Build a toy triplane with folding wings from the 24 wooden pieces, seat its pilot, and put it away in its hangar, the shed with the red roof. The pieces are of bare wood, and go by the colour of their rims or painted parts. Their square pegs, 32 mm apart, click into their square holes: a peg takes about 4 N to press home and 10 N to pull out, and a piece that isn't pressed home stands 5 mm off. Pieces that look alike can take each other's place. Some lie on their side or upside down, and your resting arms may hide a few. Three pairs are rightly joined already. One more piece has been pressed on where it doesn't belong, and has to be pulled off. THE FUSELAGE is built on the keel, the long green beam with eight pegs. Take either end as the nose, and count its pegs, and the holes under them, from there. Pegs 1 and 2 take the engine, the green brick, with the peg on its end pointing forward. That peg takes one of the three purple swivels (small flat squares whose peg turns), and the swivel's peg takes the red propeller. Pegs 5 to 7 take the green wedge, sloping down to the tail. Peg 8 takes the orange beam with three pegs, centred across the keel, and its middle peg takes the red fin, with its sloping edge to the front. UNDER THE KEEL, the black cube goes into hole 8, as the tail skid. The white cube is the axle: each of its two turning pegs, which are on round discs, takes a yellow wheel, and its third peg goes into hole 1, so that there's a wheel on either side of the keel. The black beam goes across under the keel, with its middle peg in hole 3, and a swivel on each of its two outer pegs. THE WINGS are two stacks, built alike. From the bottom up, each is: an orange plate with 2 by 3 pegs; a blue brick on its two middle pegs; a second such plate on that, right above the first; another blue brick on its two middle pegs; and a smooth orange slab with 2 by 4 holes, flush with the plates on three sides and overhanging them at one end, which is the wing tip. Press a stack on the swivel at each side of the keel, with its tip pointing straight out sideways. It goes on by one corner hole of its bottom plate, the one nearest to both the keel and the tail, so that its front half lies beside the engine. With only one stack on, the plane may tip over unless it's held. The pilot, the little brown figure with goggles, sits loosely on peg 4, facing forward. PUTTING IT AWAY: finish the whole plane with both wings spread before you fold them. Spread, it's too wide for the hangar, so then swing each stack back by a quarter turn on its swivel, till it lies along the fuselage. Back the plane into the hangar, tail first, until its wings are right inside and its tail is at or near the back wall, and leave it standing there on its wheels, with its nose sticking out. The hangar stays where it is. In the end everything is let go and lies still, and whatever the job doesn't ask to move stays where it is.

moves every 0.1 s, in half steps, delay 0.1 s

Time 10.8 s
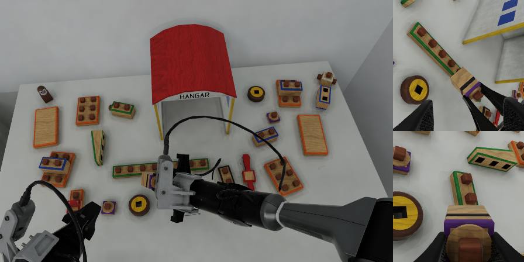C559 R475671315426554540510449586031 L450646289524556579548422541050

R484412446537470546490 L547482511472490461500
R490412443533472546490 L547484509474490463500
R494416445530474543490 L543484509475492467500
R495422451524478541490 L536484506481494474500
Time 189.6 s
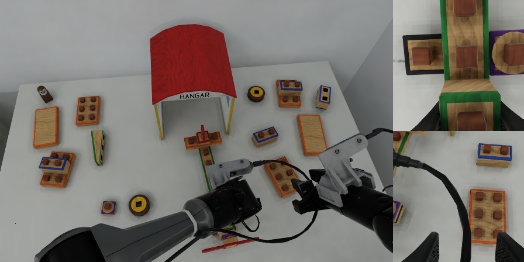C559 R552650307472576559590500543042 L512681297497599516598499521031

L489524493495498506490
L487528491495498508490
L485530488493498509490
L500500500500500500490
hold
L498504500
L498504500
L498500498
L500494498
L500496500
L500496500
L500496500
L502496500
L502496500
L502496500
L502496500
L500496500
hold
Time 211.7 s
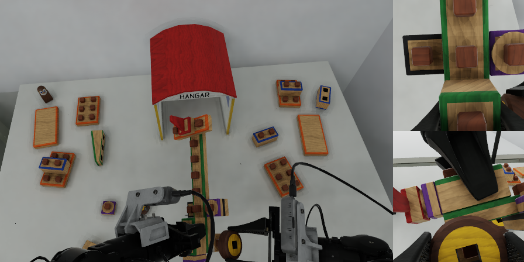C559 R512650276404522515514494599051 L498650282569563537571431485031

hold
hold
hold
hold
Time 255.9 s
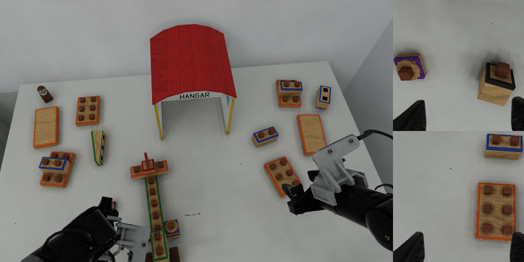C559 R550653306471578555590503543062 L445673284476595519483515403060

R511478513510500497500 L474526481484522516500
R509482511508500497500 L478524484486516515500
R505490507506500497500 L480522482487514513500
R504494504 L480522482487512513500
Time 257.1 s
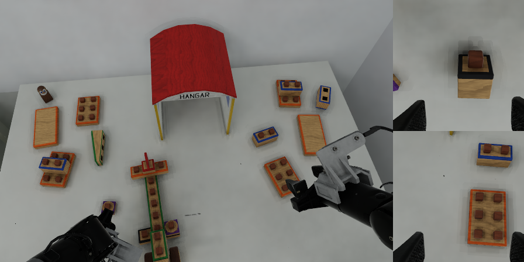C559 R552651308472577558590500543062 L440678281471594515464503407060

L493508491493500505500
L494504495
L496502496
L496502496
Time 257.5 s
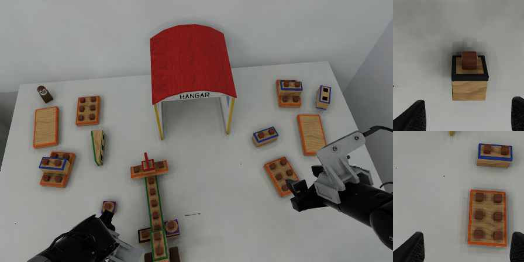C559 R552650308472576558590500543062 L439679280469594513463501407060

L496500498
hold
hold
hold
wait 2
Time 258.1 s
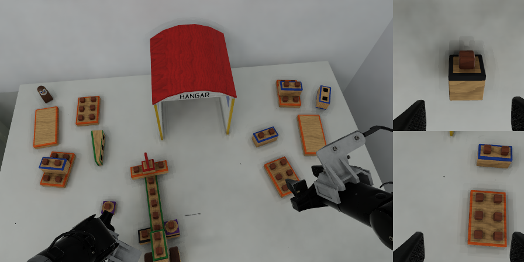C559 R552650308472576558590500543062 L438679280468594512463500407060

L494518501500504500500
L487534505500508500500
L487538507500510500500
L491536509502508498500
L495530510
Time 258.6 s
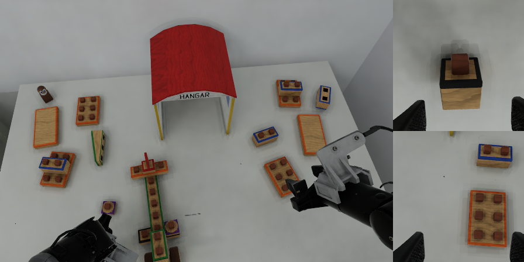C559 R552650308472576558590500543062 L436683280467594512461498408060

L497526508
L499522508
L499520508
L499514506
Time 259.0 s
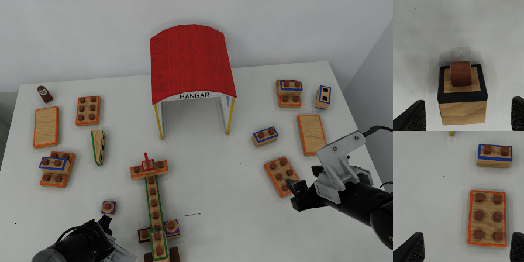C559 R552650308472576558590500543062 L435688280468594512459498409060

L499512506
L500514504
L500514504
L502510504
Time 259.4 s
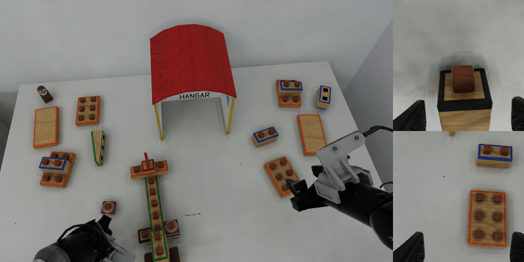C559 R552650308472576558590500543062 L434690281468594513459498409060

L502506502
L504502502
hold
hold
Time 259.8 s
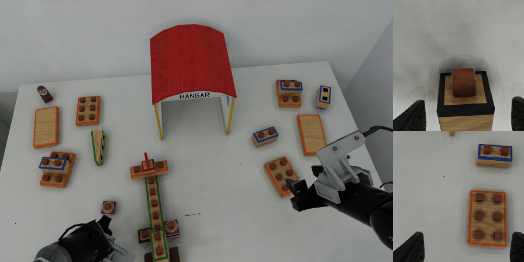C559 R552650308472576558590500543062 L434691281468594513459498409060

hold
hold
hold
L502500500500500500460
L500500500500500500460
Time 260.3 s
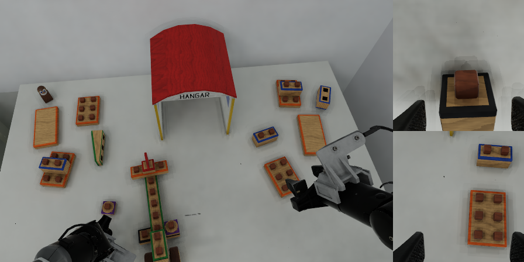C559 R552650308472576558590500543062 L434691281468594513460499409054

L500500500500500500460
L500500500500500500469
L500500500500500500469
L500500500500500500469
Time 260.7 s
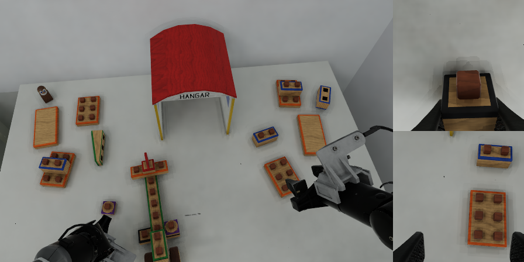C559 R552650308472576558590500543062 L434691281469594513460499409031

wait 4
R527496511504512502500 L500470502
R554492522508526503500 L500440504
R548494519506524503500 L500442504
R557498516506526503500 L511442507502498496490
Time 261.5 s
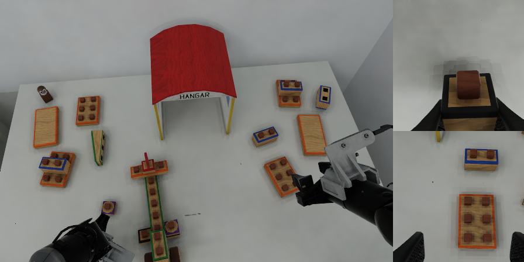C559 R556649310476574562593500536062 L434686281468594513460499409031

R571500515506532503500 L521440512505498490490
R585500515508538503500 L545448529512496481490
R585500511510538503500 L566460539517496472490
R560504504506526503500 L557474534514496477490
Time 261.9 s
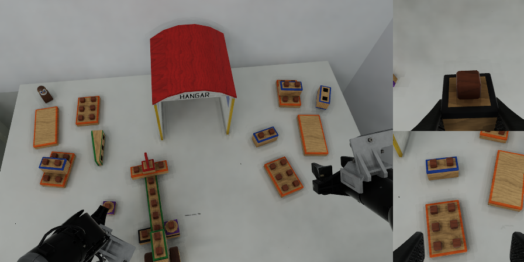C559 R567647313487571569598500518062 L437679283473595515462504408031

R532506501502514502500 L564478539517494474490
R510508497 L576480546519492468490
R502508496 L574482546517492468490
R500508498 L581482551518492464490
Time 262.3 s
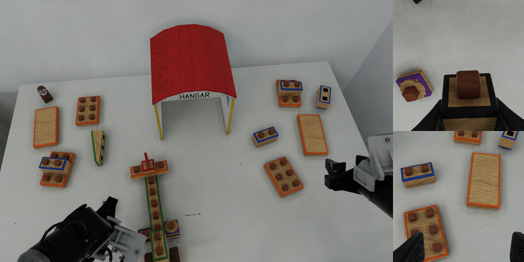C559 R573647314493569572599500510062 L446677288483596521466514407031

R500510498 L585480551518490464490
R500508496 L579478549518492466490
R500508498 L583474551520490464490
R502506498 L589470554520488460490
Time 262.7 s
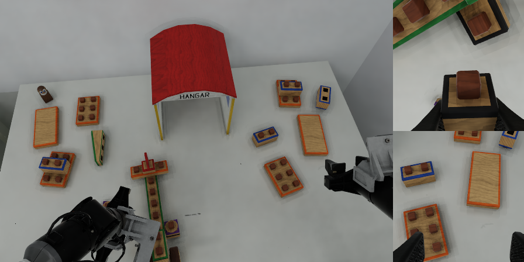C559 R573647314493569572599500510062 L456676293496597526474524407031

L583470551518488464490
L587466553520488460490
L593460556521486456490
L583460553520488460490
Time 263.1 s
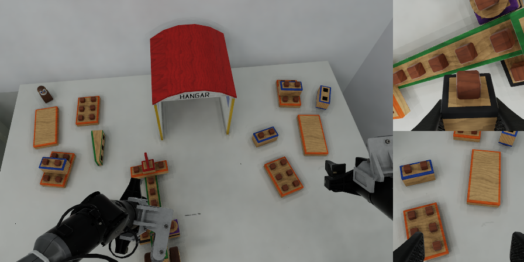C559 R573648314493570571600501510062 L466675298509595531484532407031

L587454555521486458490
L592450560521482456490
L581452555520484460490
L583444557521482456490
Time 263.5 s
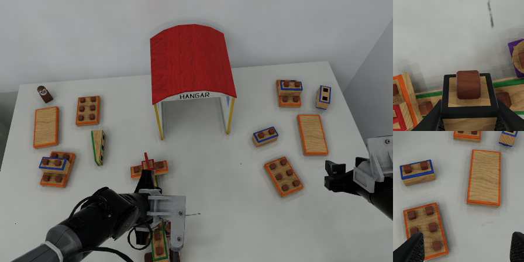C559 R573648314493570571600501510062 L476673303520591536496537407031

L588440562521480452490
L575442554521484458490
L576436558523480454490
L582430563523476450490
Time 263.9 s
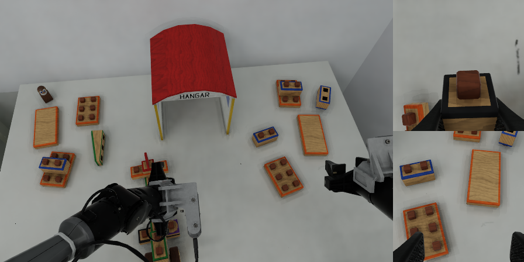C559 R573648314493570571600501510062 L485672307530586540510539408031

L589424572524472444490
L589420576524470442490
L580418577524466442490
L574418576524464442490
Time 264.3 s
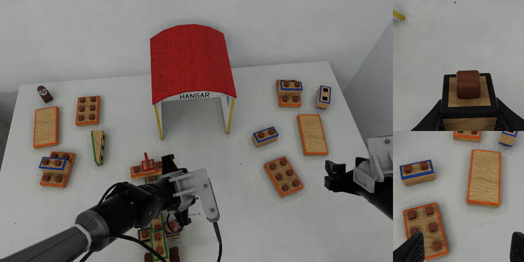C559 R573648314493570571600501510062 L495670313540579547529538412031

L566418577524462444490
L560416577524460444490
L552418578524458446490
L544420577524456448490
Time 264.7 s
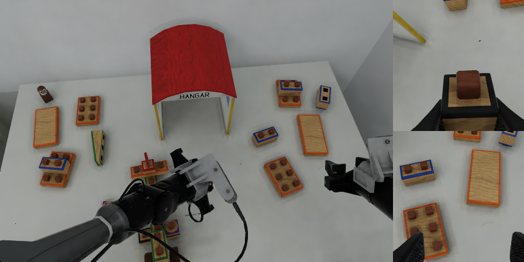C559 R573648314493570571600501510062 L504669320546569556551531420031

L534424578523454450490
L524426577525452450490
L514430574527450453490
L508434573527448455490
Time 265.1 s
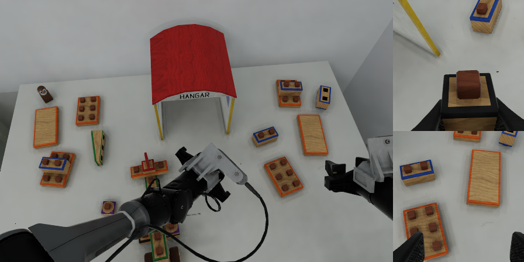C559 R573648314493570571600501510062 L509671327544562566572520434031

L501438570528448459490
L493442568528446461490
L485446563530446465490
L480450560531446469490
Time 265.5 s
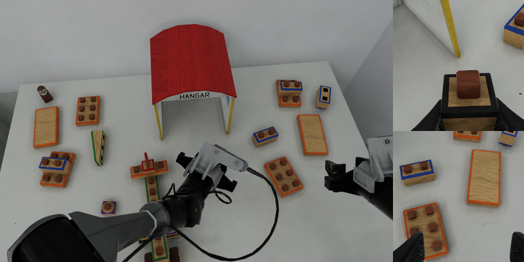C559 R573648314493570571600501510062 L509677333533556576589510455031

L470454553533444471490
L465458549533444475490
L462458540534446479490
L464456534536452484490
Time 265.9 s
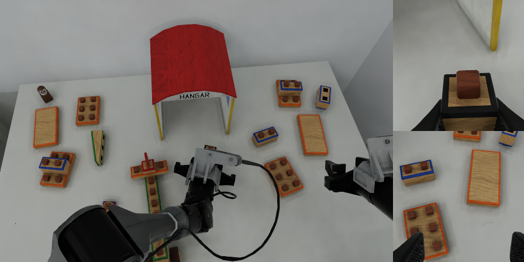C559 R573648314493570571600501510062 L505685337515551585598504481031

L471450531536460486490
L479444528533470489490
L485438527531478491490
L491434527531482491490
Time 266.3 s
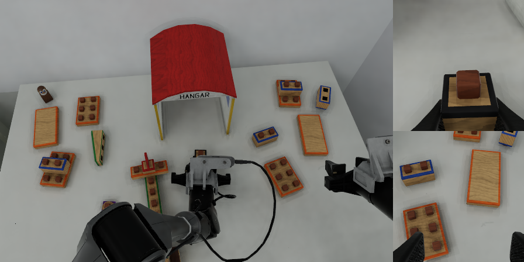C559 R573648314493570571600501510062 L500692337500548588600503499031

L493430525531486493490
L495432526529486493490
L494436523527488495490
L492440523527488495490
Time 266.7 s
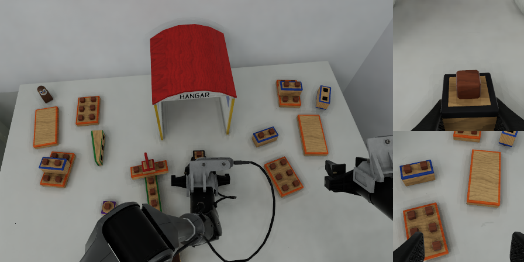C559 R573648314493570571600501510062 L499693338496545589600502503031

L490444521524488497490
L490444521523490496490
L492442521521490496490
L492442521521492496490
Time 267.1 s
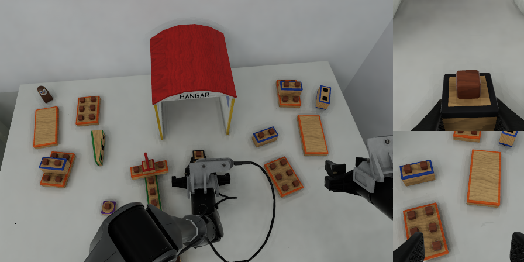C559 R573648314493570571600501510062 L499693338495542591600501505031

L492442521520492498490
L492442519518492498490
L492442519518492498490
L492446519518494498490
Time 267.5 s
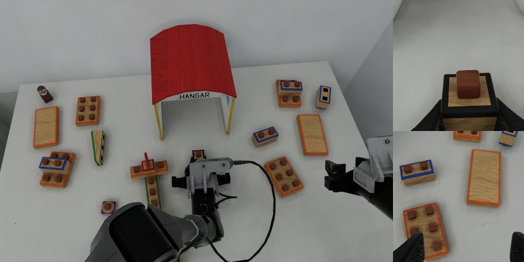C559 R573648314493570571600501510062 L499693338494542591600500507031

L494448517516496498490
L499454514514498497490
L503464508510500499490
L506478505506500499490
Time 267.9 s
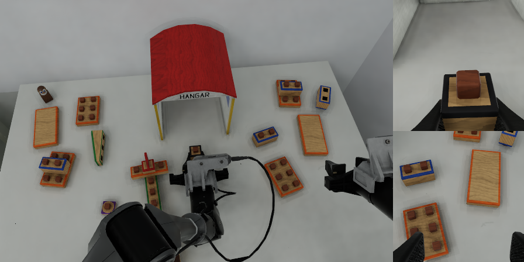C559 R573648314493570571600501510062 L497689340491537592600499510031

L506490503
L504498500
hold
hold
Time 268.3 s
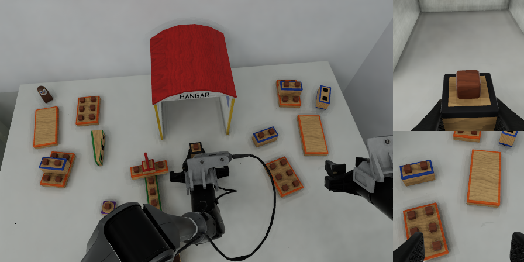C559 R573648314493570571600501510062 L498687341491535593599499510031

hold
L502510498
L500518500
L500524500
L500528498
L500530498
L500528498
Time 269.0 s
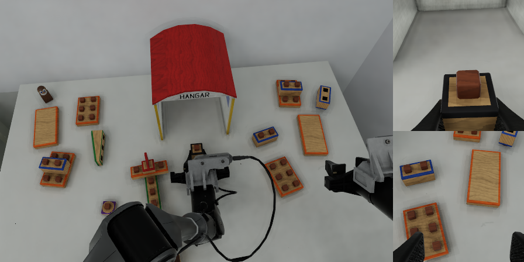C559 R573648314493570571600501510062 L498688341492535593600499509031

L500528498
L500528498
L500522498
L498516498
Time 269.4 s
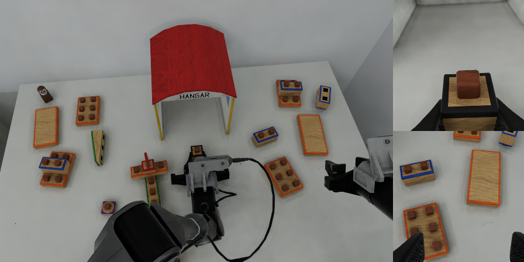C559 R573648314493570571600501510062 L498691341492535593600499509031

L498512498
L498512498
L498512498
L498512498
L498510498
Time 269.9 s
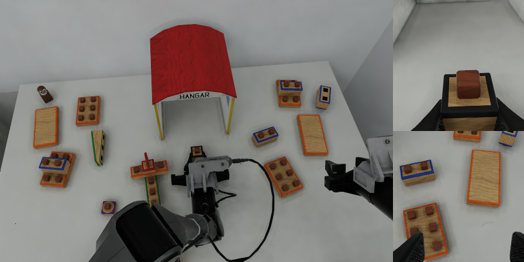C559 R573648314493570571600501510062 L498692341492535593600499509031

L500506500
L500502500
hold
hold
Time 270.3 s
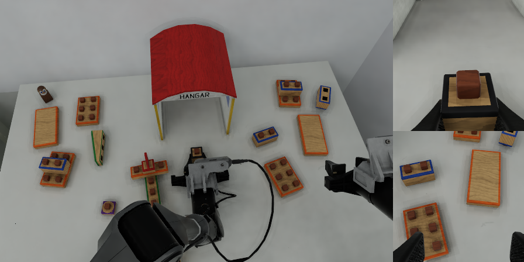C559 R573648314493570571600501510062 L498693341492535593600499509031

hold
L500500500500500500514
L500500500500500500514
L500500500500500500512
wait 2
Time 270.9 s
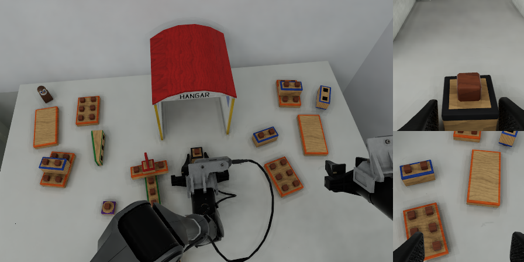C559 R573648314493570571600501510062 L498693341491535593600499510043

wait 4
L500476484
L501454468498502500500
L495440453494508499500
L485440448488512499500
L474456445480518496500
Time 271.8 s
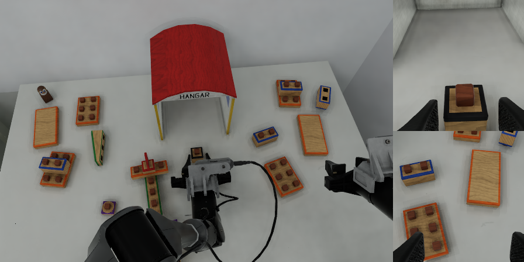C559 R573648314493570571600501510062 L499685336494535593600497507043

L466470444475524491500
L459476445469528487500
L453476449468530483500
L445472454468526479500
